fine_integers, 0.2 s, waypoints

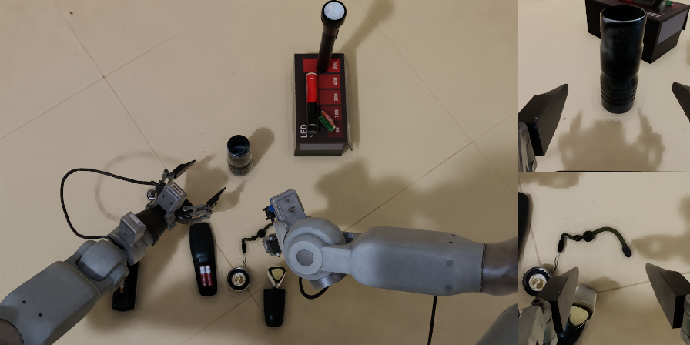R 341 -105 141, 27 8 -96, 30 -95 1, 59. L 485 34 112, 60 -72 -34, -77 -64 0, 84. Camera 97 -21 1460, 27 -3 -96, -12 -99 0
34107,-10461,14068,-30395,-4741,-4377,5913,48468,3374,11217,20315,-9475,14203,8411

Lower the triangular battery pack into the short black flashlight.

30732,-9616,13664,-30325,-5443,-3941,6014,48566,2876,10811,20341,-9483,14196,8542
